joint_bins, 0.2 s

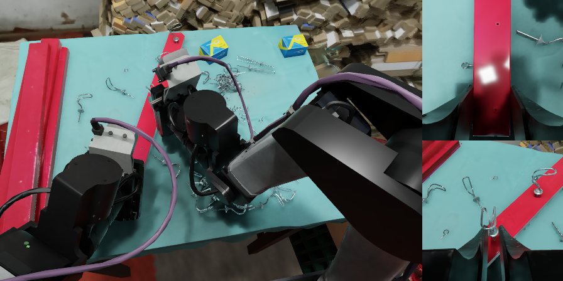R joints 34 110 33 67 7 5, 390 10 66, 88 44 -16, 44 -90 -7, 12. L joints -39 69 17 12 -14 -12, 243 79 23, 73 -28 -62, -35 -94 0, 39. Camera 51 -3 549, 43 -14 -89, -17 -98 7

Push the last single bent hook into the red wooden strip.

128 131 129 128 128 127 0 128 128 128 128 128 128 100
